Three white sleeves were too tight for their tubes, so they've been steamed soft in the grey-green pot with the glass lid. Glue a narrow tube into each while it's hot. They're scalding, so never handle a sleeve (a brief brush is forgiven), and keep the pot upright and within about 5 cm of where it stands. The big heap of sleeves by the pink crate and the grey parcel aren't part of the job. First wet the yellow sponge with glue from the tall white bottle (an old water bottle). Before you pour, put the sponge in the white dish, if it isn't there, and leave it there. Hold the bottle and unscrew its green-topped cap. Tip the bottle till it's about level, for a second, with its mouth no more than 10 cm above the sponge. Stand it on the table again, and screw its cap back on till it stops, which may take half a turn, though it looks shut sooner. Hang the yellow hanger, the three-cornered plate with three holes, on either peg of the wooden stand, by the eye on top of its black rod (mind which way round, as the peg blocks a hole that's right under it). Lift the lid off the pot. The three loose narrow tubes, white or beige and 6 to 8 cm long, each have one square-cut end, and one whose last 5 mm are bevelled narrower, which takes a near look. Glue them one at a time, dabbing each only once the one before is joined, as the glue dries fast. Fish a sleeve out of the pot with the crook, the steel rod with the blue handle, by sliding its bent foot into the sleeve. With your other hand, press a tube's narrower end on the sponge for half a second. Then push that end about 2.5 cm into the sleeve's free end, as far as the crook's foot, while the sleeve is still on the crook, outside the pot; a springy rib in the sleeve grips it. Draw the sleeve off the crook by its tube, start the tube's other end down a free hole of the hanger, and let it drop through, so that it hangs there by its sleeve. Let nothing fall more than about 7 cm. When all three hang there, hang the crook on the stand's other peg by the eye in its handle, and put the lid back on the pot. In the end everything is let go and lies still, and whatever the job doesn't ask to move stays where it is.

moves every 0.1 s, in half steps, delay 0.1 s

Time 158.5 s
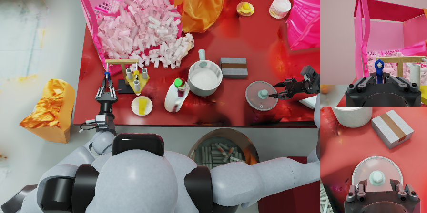C569 R634787382458587526551499586055e626697286 L447755388497500600600499503024e383750251

R476550513 L500502500498500500507
R477544509 L500500488
R485534505 L501498475
R495516503500500502460 L501500457
R498506500500500502460 L503502442
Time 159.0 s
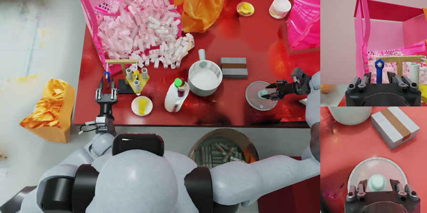C569 R629796385458587526551500586051e625700289 L447754385497501600600500503039e382749249

R502500498500500500460 L503502444
R500500498500500500467 L505502452
R500500498500500500467 L503500465
R500500500500500500467 L501500475e499490476
L500500488e502496481
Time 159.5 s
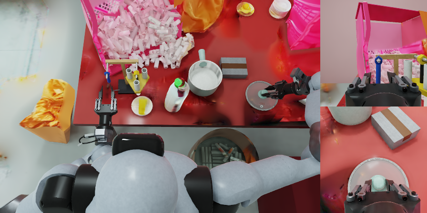C569 R629797385457587526551500586033e624701289 L447755374497501600600500503039e379744242

L499500494
hold
hold
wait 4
R502486500
R502472498
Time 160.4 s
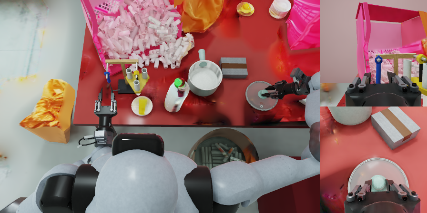C569 R629796385457587526551500586033e625700289 L447755373497501600600500503039e380744240

R479442506
R454420515
R420408527
R404412530
R392418530
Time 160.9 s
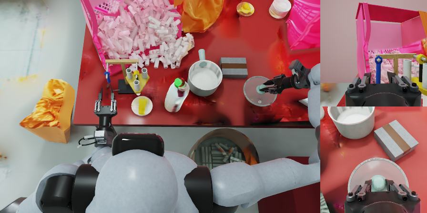C569 R620782386458587525553501585033e627695284 L447755373497501600600500503039e380744240

R390422531
R384434532
R380446533
R374462534
R370472533
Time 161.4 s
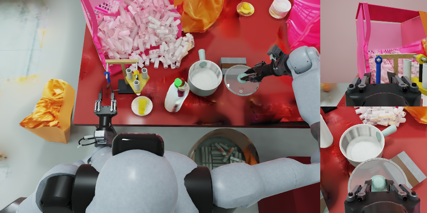C569 R590767394458587525553501585033e626693287 L447755373497501600600500503039e380744240

R370484533
R370488533
R380496531
R387500527504498499490e477516548
R434512516e487510527
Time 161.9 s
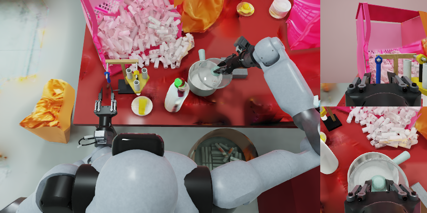C569 R563767401458587526552500585033e623696296 L447755373497501600600500503039e380744240

R472520504
R502514502
hold
R496496503
R496496503
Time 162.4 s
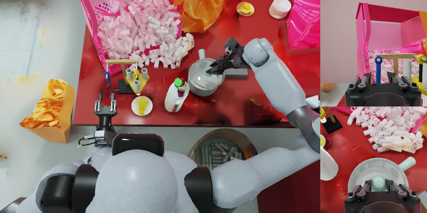C569 R557770402458587526552499586033e621698299 L447755373497501600600500503039e380744240

R498496502
R498496502
R498496502
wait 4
R495506503
R489512504
R492518502
R500518500
R504516499
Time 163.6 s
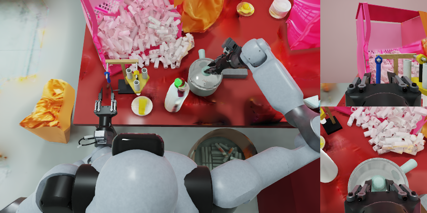C569 R556771403458587527551499586033e621699300 L447755373497501600600500503039e380744240

R502516500e500486502
R502512500e502484502
R506504499
R506504499
R504504499
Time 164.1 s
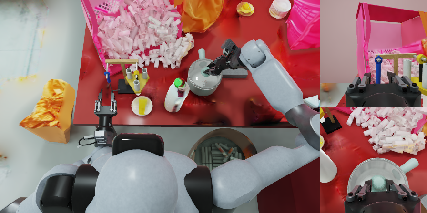C569 R555773403458587527551499586033e621697301 L447755373497501600600500503039e380744240

R504504499
R504504499
R504504499
R504502499
R504502499
R504502499
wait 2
R502504498
R501504496
R499502496500502500524
R500502498500502500524
R498502498498500500521e501484504
R494498499498498502507e501480506
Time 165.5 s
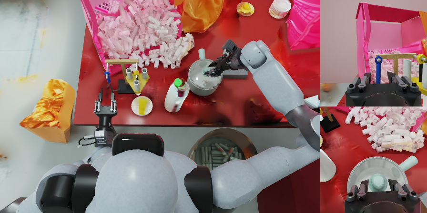C569 R556774403459587527553499585051e621697300 L447755373497501600600500503039e380744240

R502484498
R505474493
R514452489
R518436488
R520430488
